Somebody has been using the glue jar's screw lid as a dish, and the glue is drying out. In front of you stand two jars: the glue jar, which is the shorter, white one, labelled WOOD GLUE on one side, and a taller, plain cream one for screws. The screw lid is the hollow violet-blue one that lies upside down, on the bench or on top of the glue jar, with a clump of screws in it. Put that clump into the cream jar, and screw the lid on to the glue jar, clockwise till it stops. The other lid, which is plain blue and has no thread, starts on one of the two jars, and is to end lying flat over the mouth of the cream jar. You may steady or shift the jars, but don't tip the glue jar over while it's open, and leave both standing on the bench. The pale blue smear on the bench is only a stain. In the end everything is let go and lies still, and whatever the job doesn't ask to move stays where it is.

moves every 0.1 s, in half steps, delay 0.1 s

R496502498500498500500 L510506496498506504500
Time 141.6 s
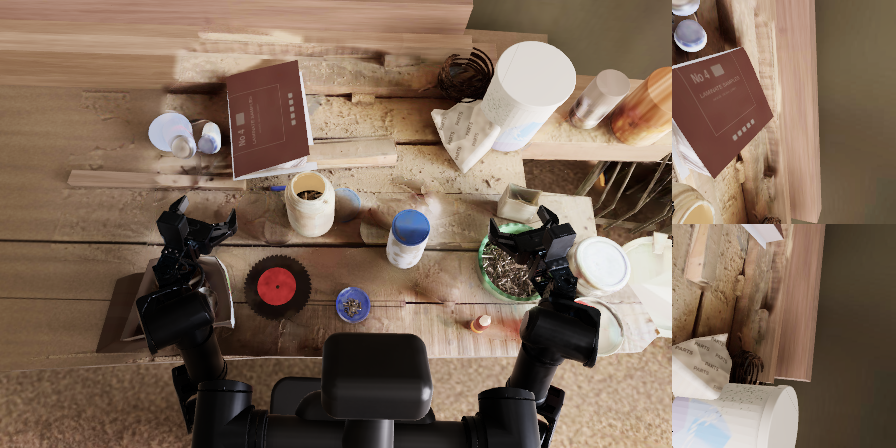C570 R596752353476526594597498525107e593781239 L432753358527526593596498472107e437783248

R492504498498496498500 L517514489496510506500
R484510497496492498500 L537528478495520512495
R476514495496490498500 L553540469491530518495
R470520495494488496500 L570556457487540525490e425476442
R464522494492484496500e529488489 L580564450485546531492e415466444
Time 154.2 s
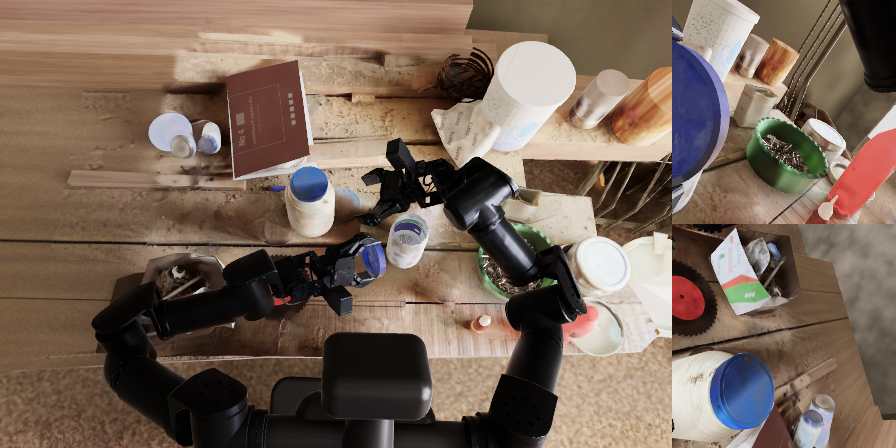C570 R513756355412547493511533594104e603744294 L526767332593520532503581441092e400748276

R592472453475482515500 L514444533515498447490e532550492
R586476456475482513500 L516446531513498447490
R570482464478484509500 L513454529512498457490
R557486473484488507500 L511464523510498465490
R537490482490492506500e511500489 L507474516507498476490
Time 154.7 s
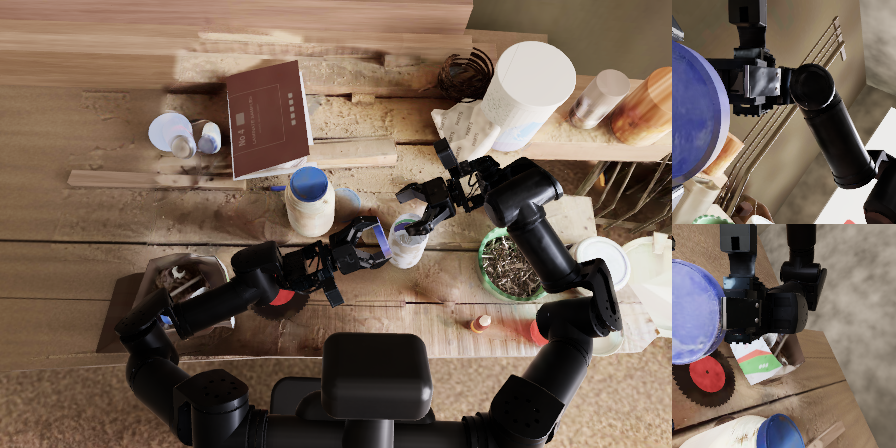C570 R533749343411533470491552585104e613739289 L530752339591475533539579452092e407757276

R523494489492496504500e506504494 L504486510503500486490
R508498494 L502492506502500494490
L500498504
hold
hold
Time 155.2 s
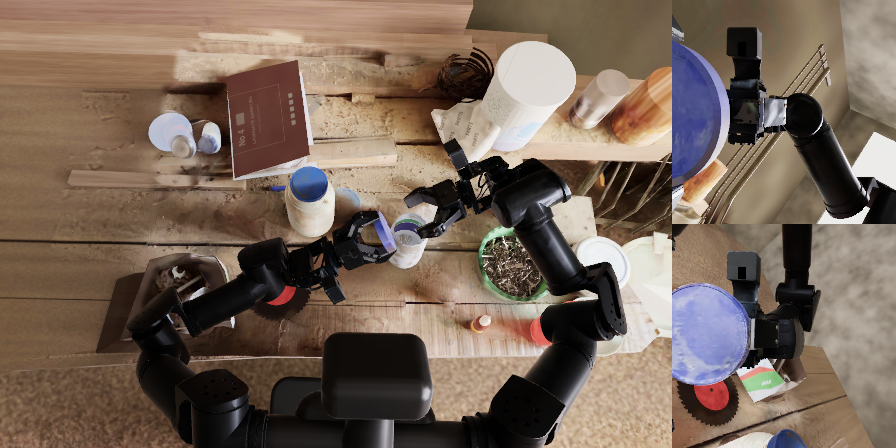C570 R535749342411530467488555583104e614740287 L530751340589469533544577453092e411760277

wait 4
R488502495
R476506491
R463510484
R457514482
R457514482
R461512482
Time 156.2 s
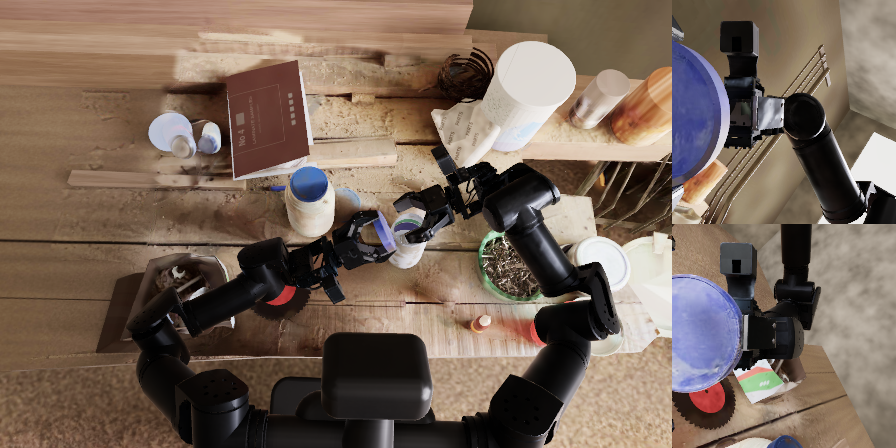C570 R527752339411531467489555583104e612742288 L530751340589469533544577453092e411760277

R469508485
R475506487
R484504493500500500460
R492502496500500500460
R498500498500500500460
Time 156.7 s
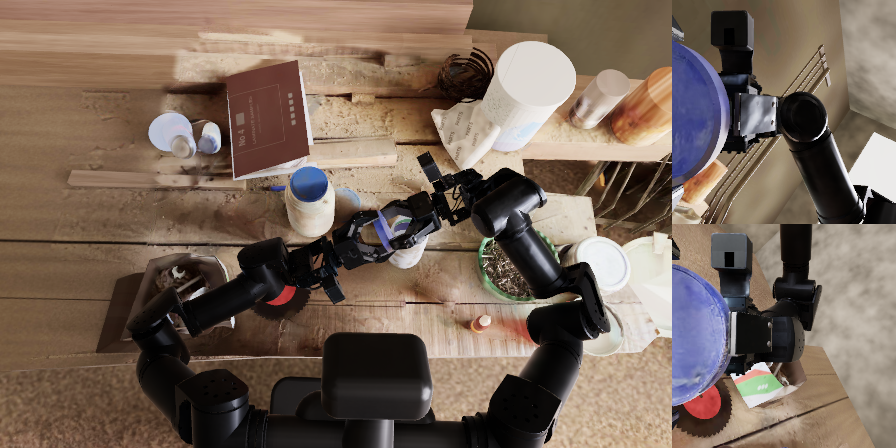C570 R523753337411531467489555583092e610745288 L530751340589469533544577453092e411760277

R498500498500498500460
R498500498500498500460 L500500500500500500515
R498500498500500500460 L500500500500500500515
L500500498500500500513
L500500498500500500505
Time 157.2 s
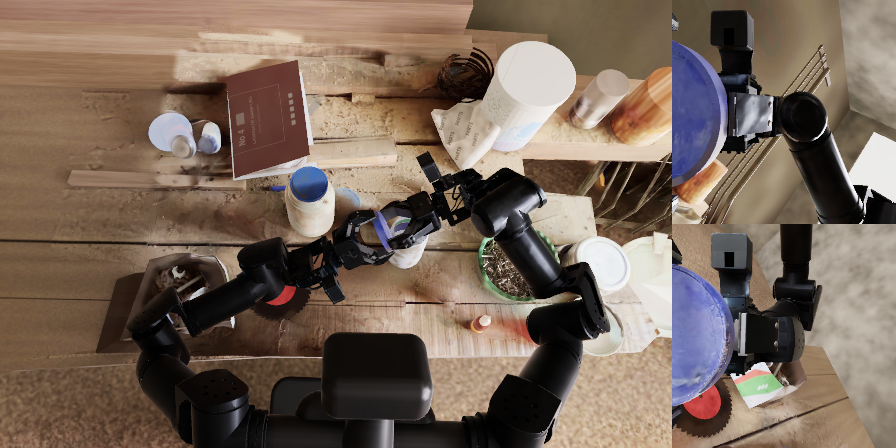C570 R522753337411531467488555583092e610744288 L530751340589469533544577453106e411760277

R516492505502498498490 L492502496
R535486514 L484506495
R535492520514488491490 L469514489
R523502517525478485490 L459518484
R511506515533472480490 L469526478490496498500
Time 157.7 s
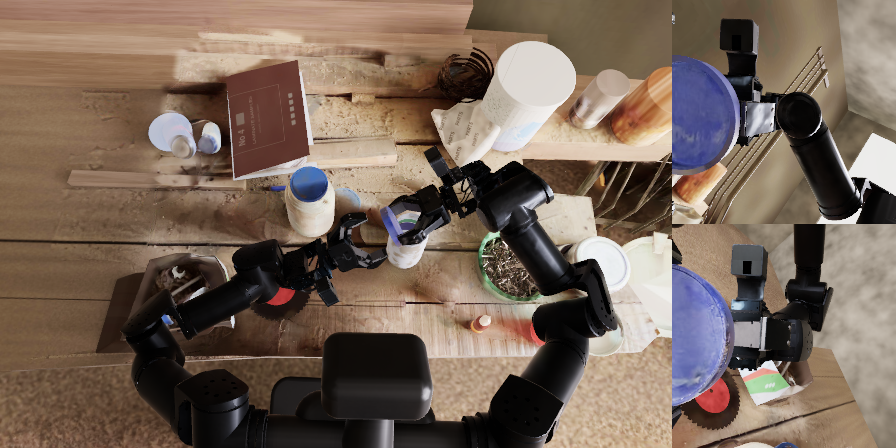C570 R528752339414536464485550585092e612741289 L526752338589469533544577454106e408759275

R509506518537468476490 L485530471482492497500
R507506516539464474490 L508532464474490495500
R505506516539464476490 L524534463468488494500
R507506518539464476490 L534532458466488492500
R509506518539464476490e493450520 L538534456466488492500
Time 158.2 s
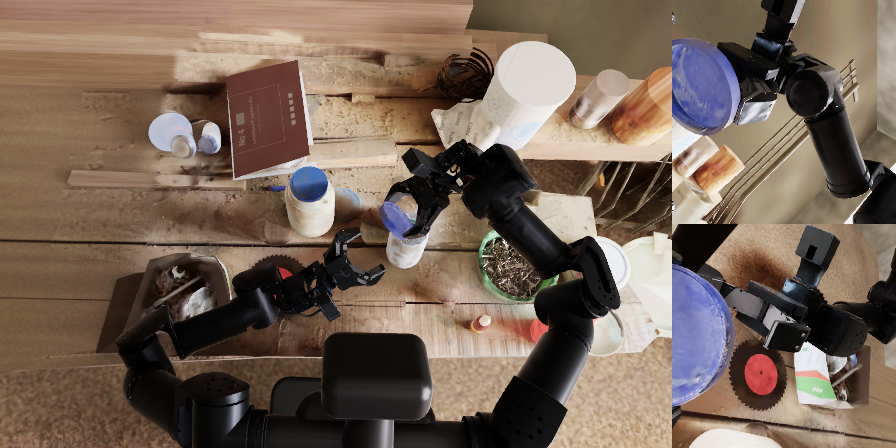C570 R531755344440569459463522590092e609730296 L527759332583474549553563443106e406762266

R507506518539464476490e495446518 L538534456464488492500
R511506521539466474490 L536534454464490492500
R511508521537464476490 L534534456466488492500e534542454
R509512522537460478490 L534536462464488492500e540544452
R513520525533456482490e489464513 L527548477463486490500
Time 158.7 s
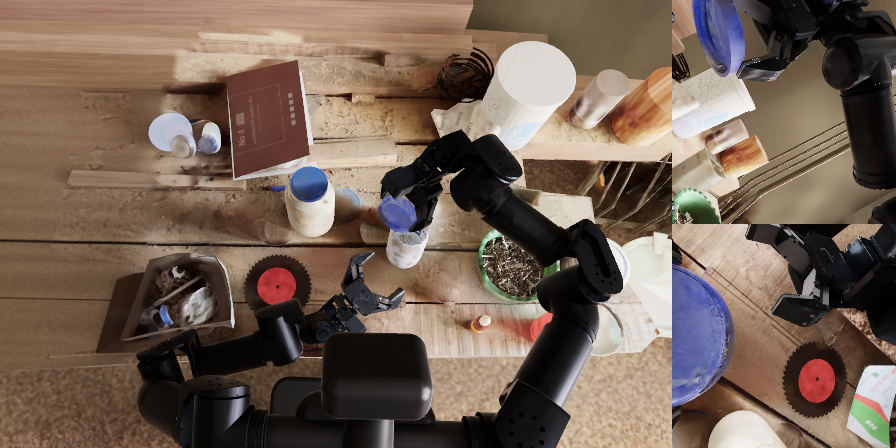C570 R534757349466589470439503579092e606722300 L534767323576485564563542435106e412770259

R515524529529454485490e487464513 L518558493466486492500
R522528541525452487490 L507576512466488494500
R518532543522448491490 L499580526470488493500
R520538543520450491490 L492584538474488495500
R518540541520450491490e455482522 L490582541476490495500
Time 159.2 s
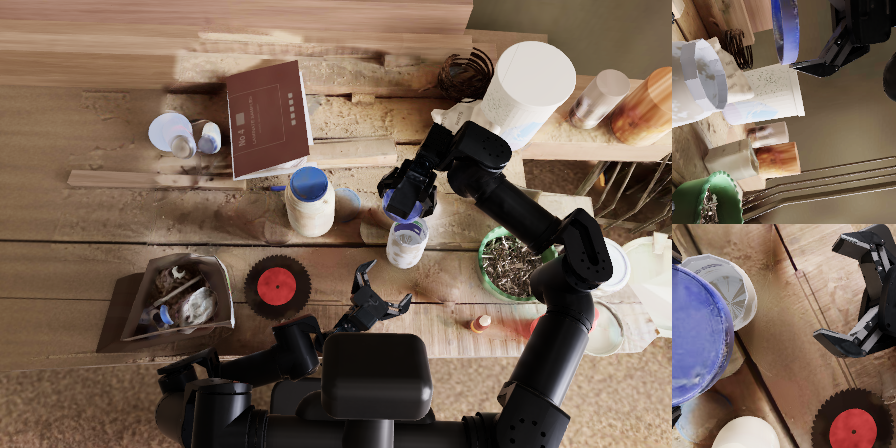C570 R539765359489598486408495539092e599717304 L537786326566502575574515434106e421777251

R516540539518450491490e449476523 L490576539478490497500
R522532543519450489490 L492570534480492497500e529516483
R516526537516460491490 L493556526484494497500e527514483
R509522528512468493490 L491548520486494497500
R505514518508480496490 L497532512490496498500
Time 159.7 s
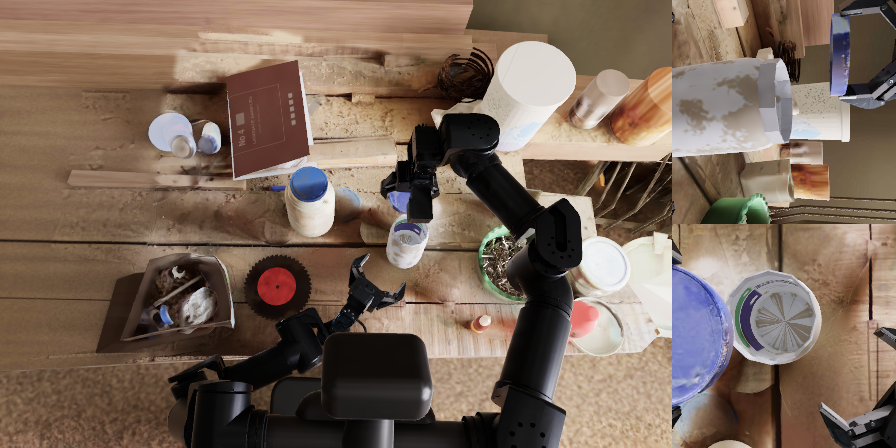C570 R543774368499600498400499498092e589715309 L534802335561512578578502438106e427780249

R503508512504488498490 L498522508494498498500
R500502508502494500490e488488505 L500510504
R498498504e496488502 L500506500
R502496502
hold
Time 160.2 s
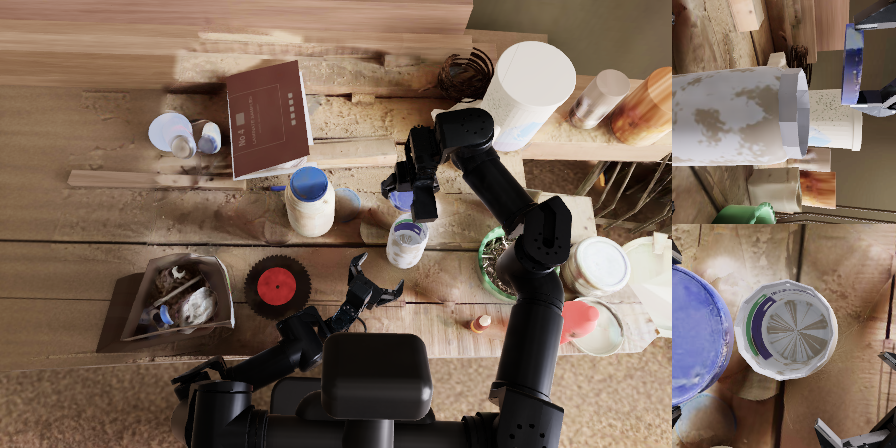C570 R543775369500600500400500493092e584714310 L534804336560513579579500439106e429781249

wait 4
R502502494500494500490 L502500502
R502502490500488500490 L504500506
R503504480500476498490 L508500510
R505506472500468498490 L511502511
R502506466500462498490 L513502515
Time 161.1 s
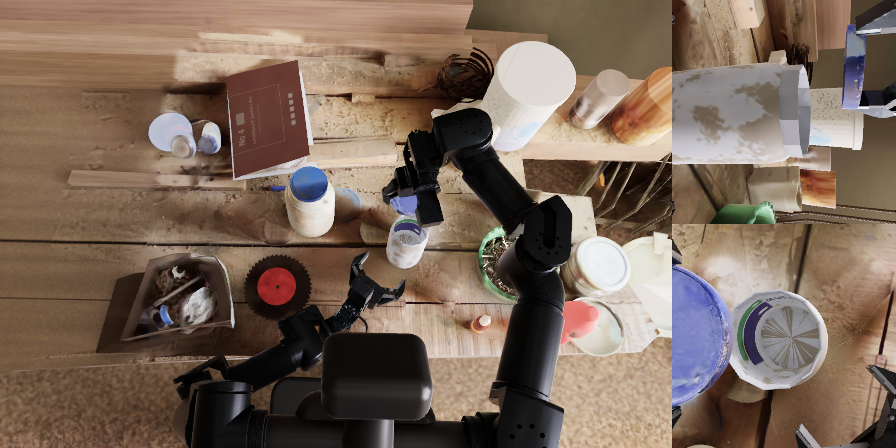C570 R544776365501600500403501476092e585714310 L536805337561514578579500439106e431781250

R504506464498458498490 L515502519
R502508462498458498490 L519502523
R500508464498458498490 L519504527
R500508462498458498490 L521504529
R512498463502454494490 L524504531
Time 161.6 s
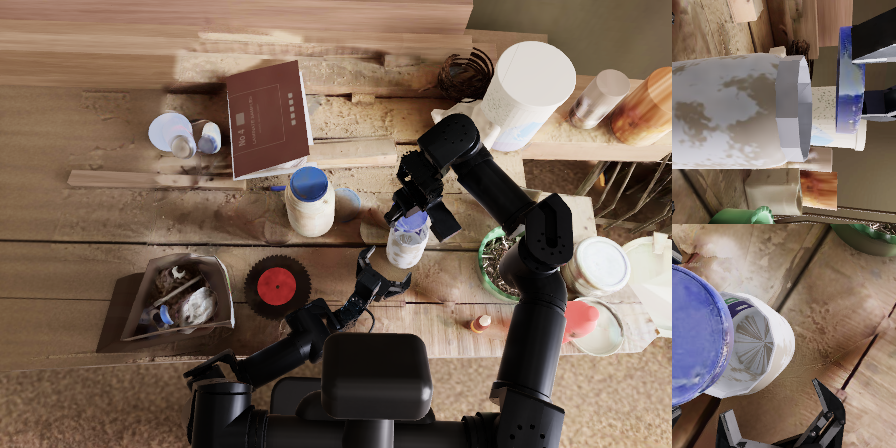C570 R544779356502600498417501444092e586711310 L540806343561514578579500439106e436782253

R512496467502458494490e520440491 L523502529
R509498474502466496490 L519500527
R505510486502482496490 L517500523
R500524492500494500490 L515500521
R500528498e500490500 L511500515
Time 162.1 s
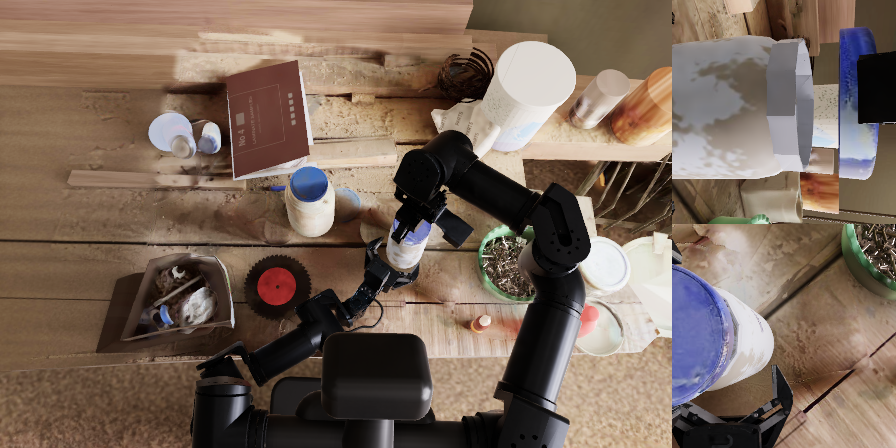C570 R546781351506600501433505426092e589702309 L546807348561514578579500439106e442782258

R498524496e496480498 L507498512
R508514502 L504498510e499494522
R504514500 L504498510e497492524
R500510498 L502500508
R498506498e494490500
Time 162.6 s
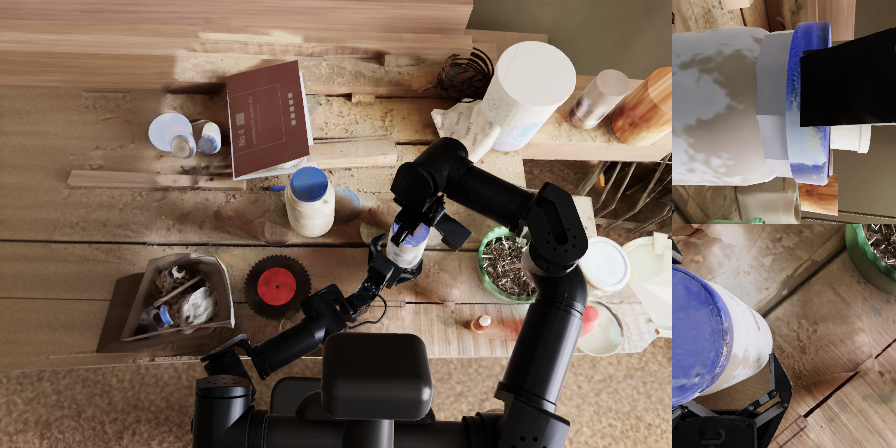C570 R546785350505600501433504426092e589701308 L547807350561514578579499439106e443782261

Re494488500
hold
hold
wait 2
R500504500 L504500506
R500508500 L509502512
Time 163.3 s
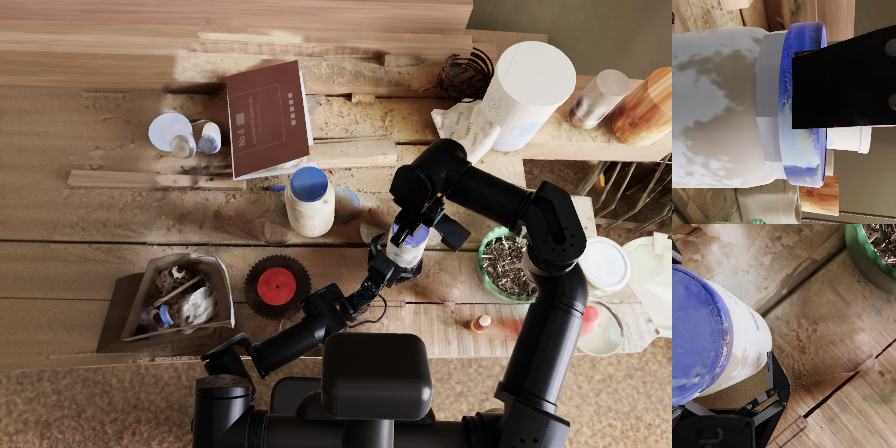C570 R546786350505600500433504426092e589700308 L547807351561514578579500439106e444782262

R500508500 L508500510
R500508500e490476500 L508500510
R500510500e488470499 L508502510
R506504502 L506500508e501492522
R502506500 L502500506500500500460e493492522
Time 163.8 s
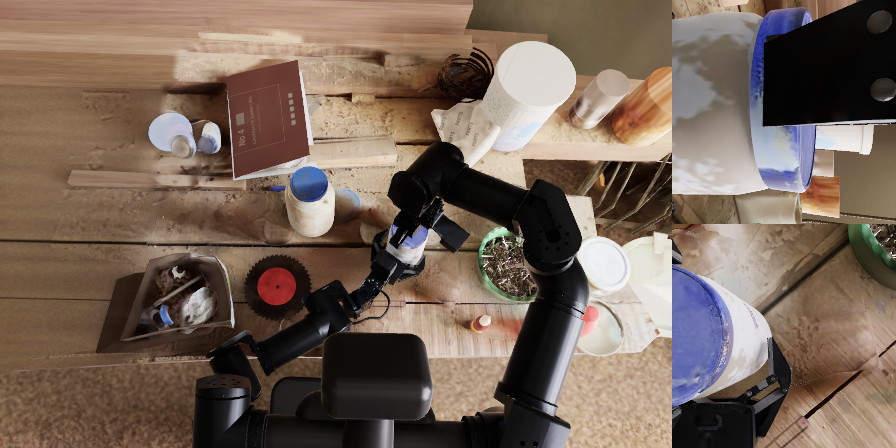C570 R546788351505600500433504426092e588697308 L549807353561514578579499439106e446781264

R500510498 L500500504502500502460
R500508500500508498490e490490500 L502500500500502502460
R500506500500518500490e490486500 L502500498500502502460
R500504500500528500490 L502500498500500500460
R500504500500536500490
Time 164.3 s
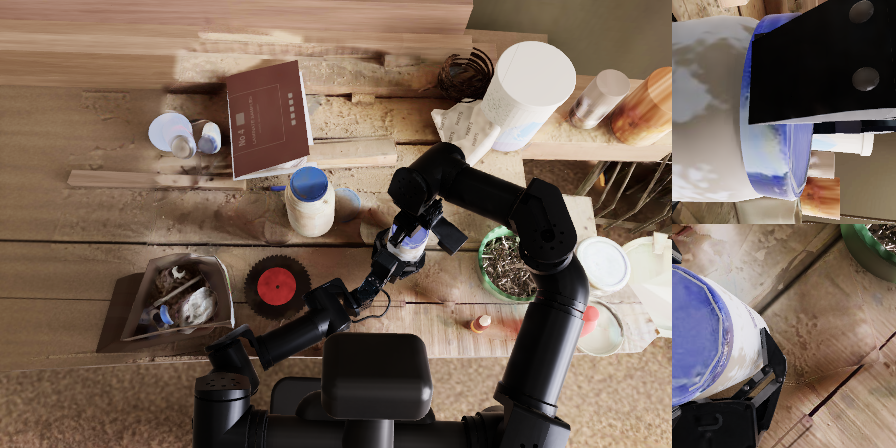C570 R546789350505600500425504434093e587695308 L549807354560514579579500439099e445780266

R500504500500538500490 Le495494514
R500504500498538500490 Le493492516
R504504500498536500490 L504500498
R502504500500536500490
R502502500500538500490
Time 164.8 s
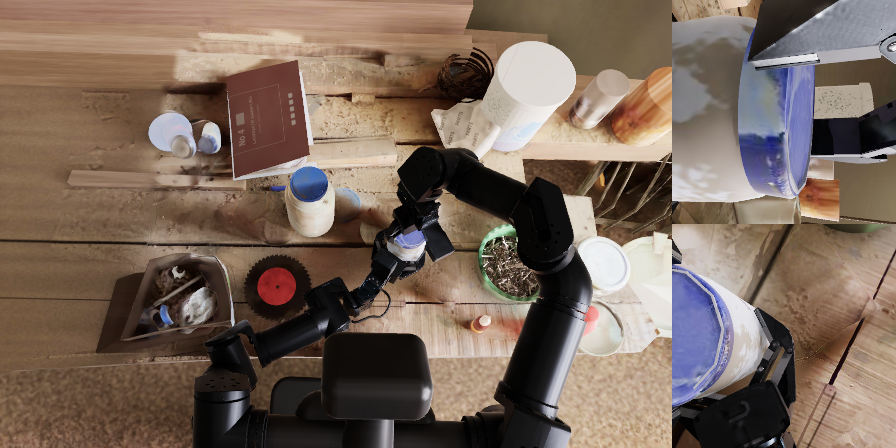C570 R546789351505600498407504464093e589694307 L549807354560514579580500440099e444780268

R502502498500538500490
R502502498500538500490
R500502498500536500490e526508493
R500502498500536500490e528510493 Le495494514
R500502498498538502490 Le493492514
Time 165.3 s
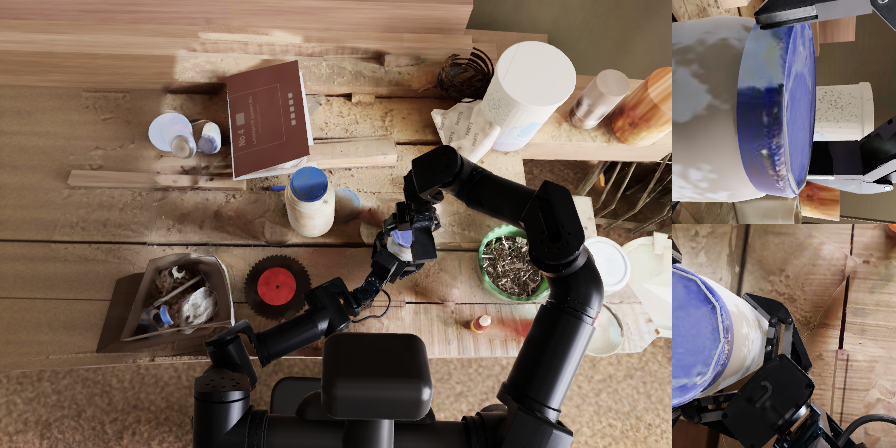C570 R546789351504600497400504498093e593693306 L549807354560514579580500440099e444779268

R500502498498536502490
R500502498500536500490
R500500498500538500490
R500500498500536500490
R500500500500500500490
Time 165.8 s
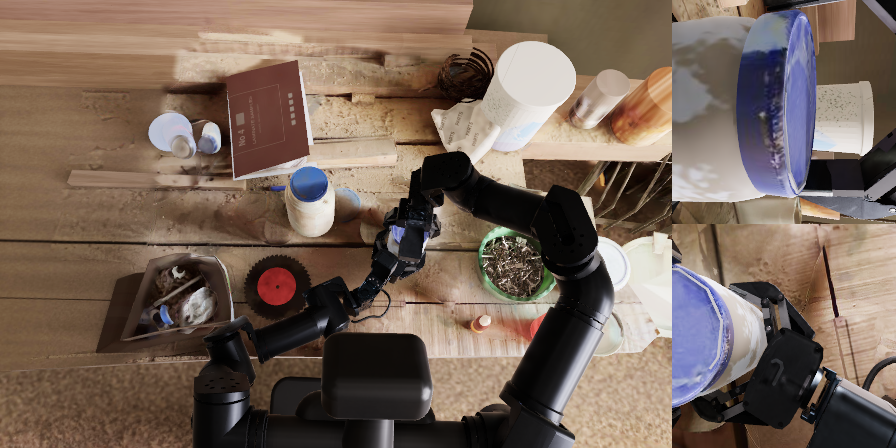C570 R546789350503600495405505530093e597693304 L549807354560514579579500439099e444779270

R500500500500500500490
R490500496500514500490
R490500494500506500490
R492500496
R492500496
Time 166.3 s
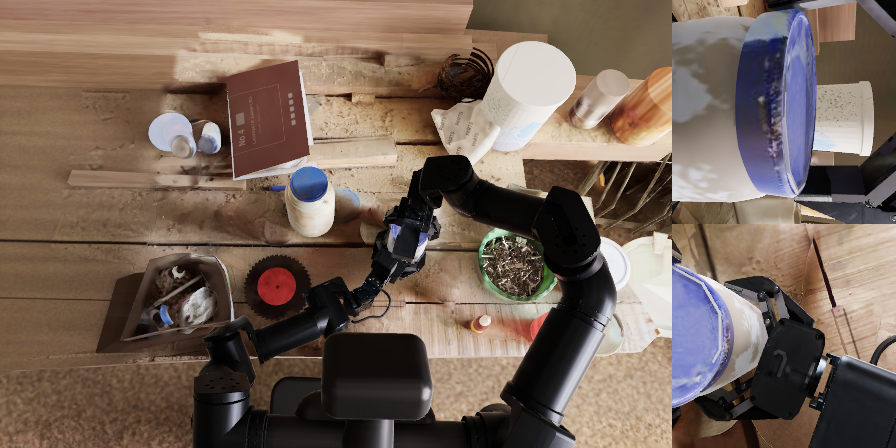C570 R546789350504600495405505531093e598692304 L549807354560514579579500439099e444779270

R492500496500504502490
R492500496500510502490
R492500496498514502490
R492500496498516502490
R492498496500518502490
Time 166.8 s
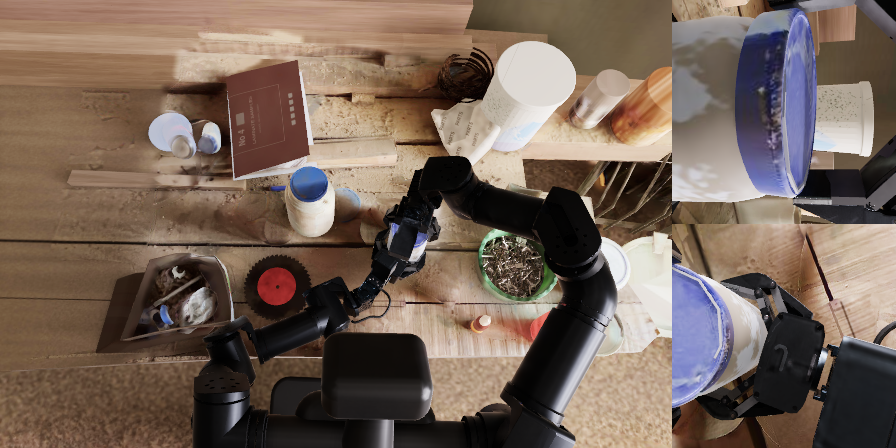C570 R546789350504600495409506540093e598692303 L549807354560514579579500439099e444779270

R492498496500518502490
R492498496500518502490
R492498496500518502490
R492498496500518504490
R492498496500520504490
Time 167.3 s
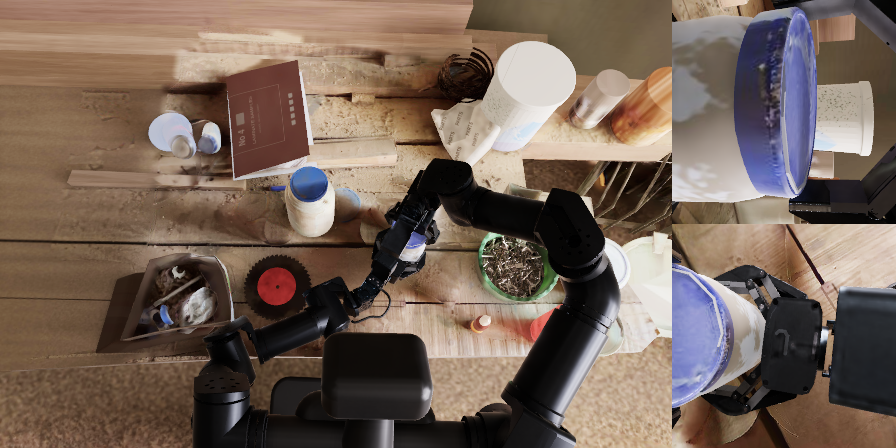C570 R546789350503600495416506554093e599691303 L549807354560514579579500439099e444779270

R492498498500520502490
R492498498500518502490e508510500
R492498498500516502490e508510498
R492498498500514504490
R494498500500514502490
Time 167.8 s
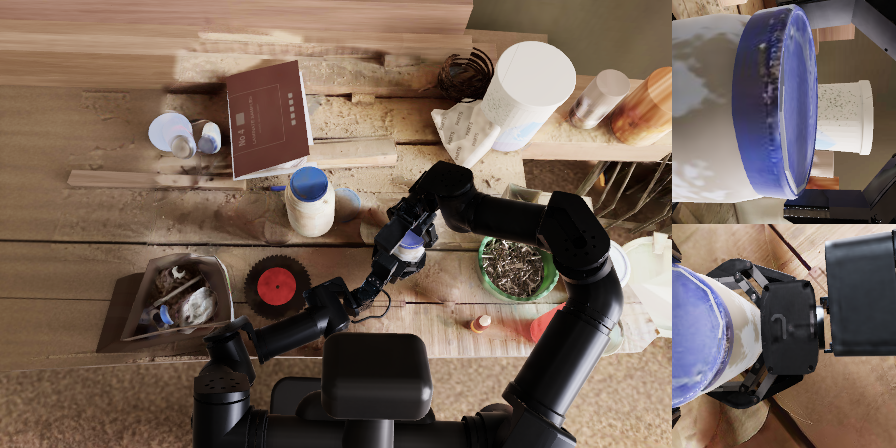C570 R546789350502600494427505569093e600692302 L550807354561514578579500439099e444779270

R494500500500514502490
R494500502500512502490
R494500502500510502490 L496500502
R494500502502506502490 L496500502
R494500502
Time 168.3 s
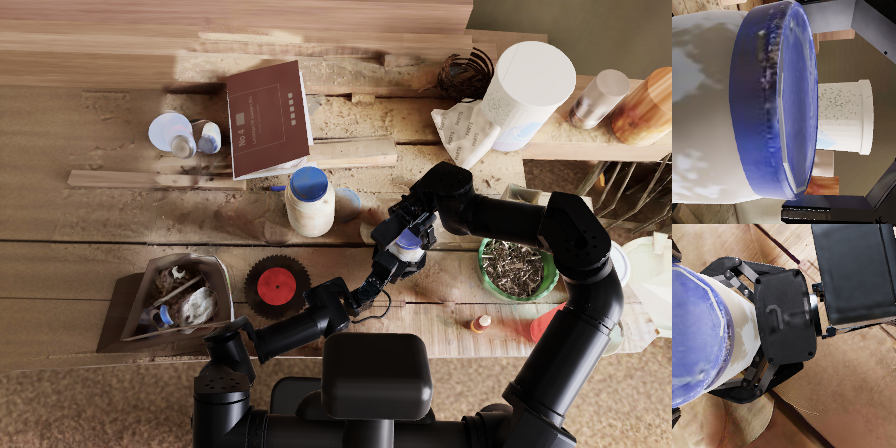C570 R546789349501600493434506575094e600692302 L550807354561514578579500439098e444779270

R496500504
R496500504
R496500504
R496500504
R496500504
R496500504
R496500504
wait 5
R496498498500500502514 L500500500500500500514
R492498494500500502514 L498500500500500500509
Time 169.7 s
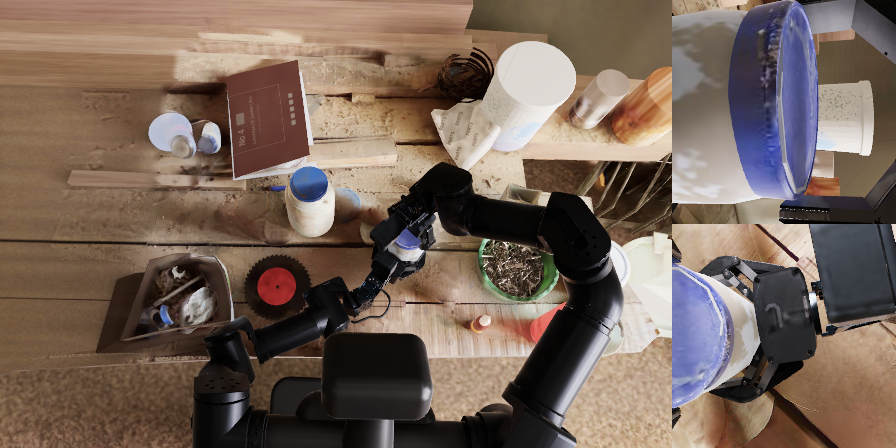C570 R545789349500600494434505575094e600692302 L549807354560514579579500439098e443779270

R494498496500500500512 L500500500500500500508
hold
R500482498 L493498486
R502464498 L487496475
R502438500 L472496455
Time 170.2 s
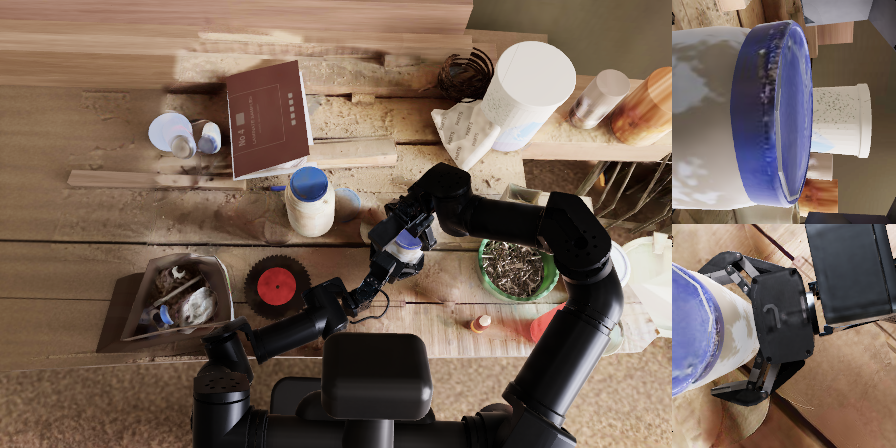C570 R544786349500600494434505575107e601690302 L547806352560513579580500440106e440778268

R502420502 L463494442
R500430504 L461494436
R502450504e513488487 L463494436
R504478498e512500493 L474496451
R502494498 L482500465
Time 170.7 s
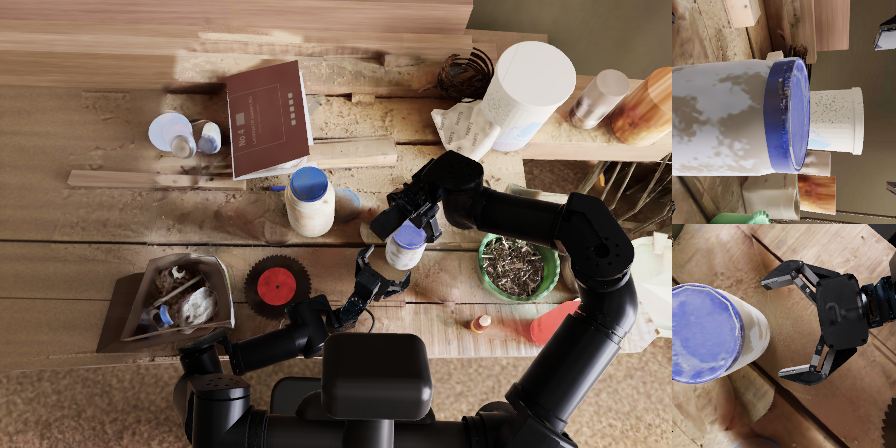C570 R544773349500600495434504575107e603685299 L537805340560514579580500440106e429778263

R502500496 L495500480
L502502490
L504500496
L504498496
L504498496
L504500496
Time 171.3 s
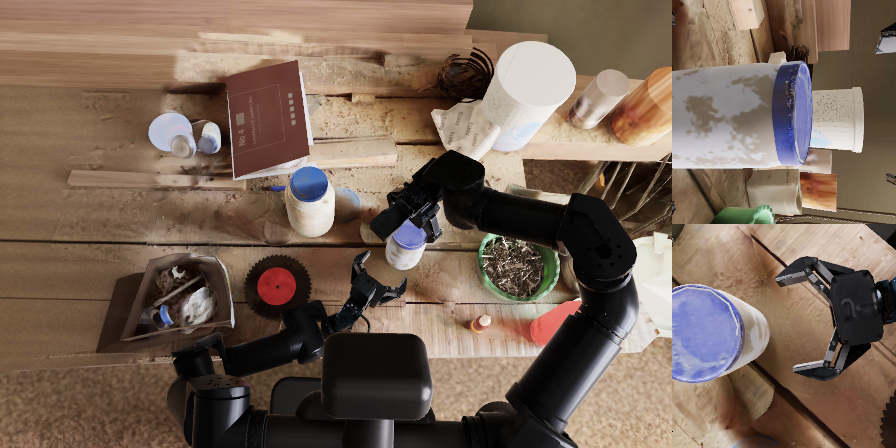C570 R544773349500600494434504575107e603686299 L536804338560514579580500440106e426777261

L502502496
L502502496
L504502496
L504500496
L504500496
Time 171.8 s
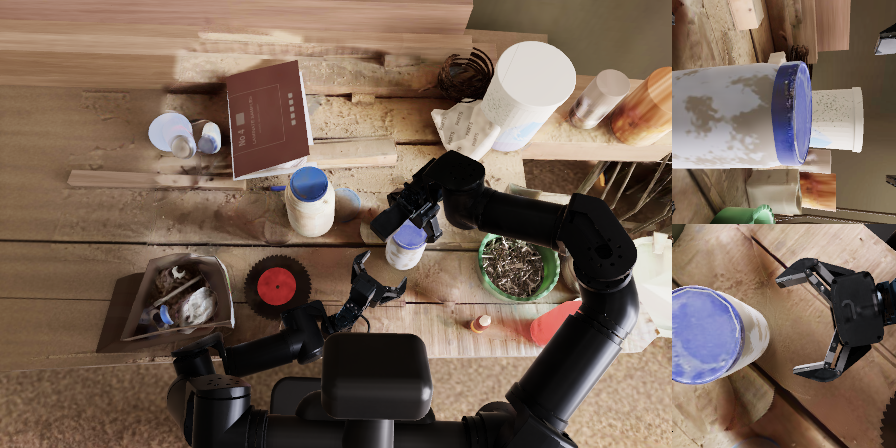C570 R544773349500600494434505575107e603686299 L536804338560514579580500440106e426777261

L504500496
L504502496
L504502496
L504500496
L504500496
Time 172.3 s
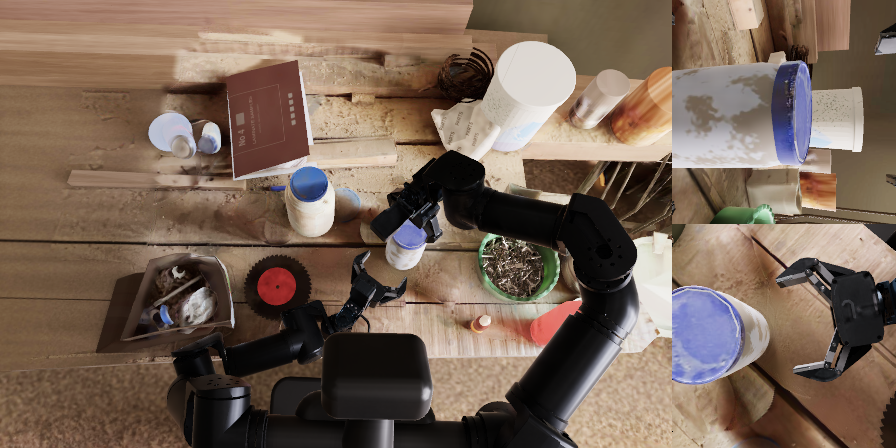C570 R544773349500600494434505575107e603686299 L536804338560514579580500440106e426777261

L502500498
L502502498
L502502498
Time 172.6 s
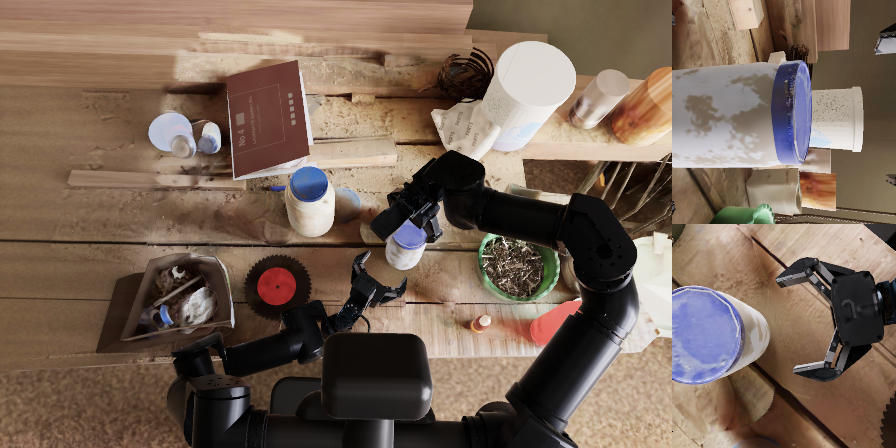C570 R544773349500600494434505575107e603686299 L536804338560514579580500440106e426777261

L504500498
L504500496
L504500496
L504500498
done
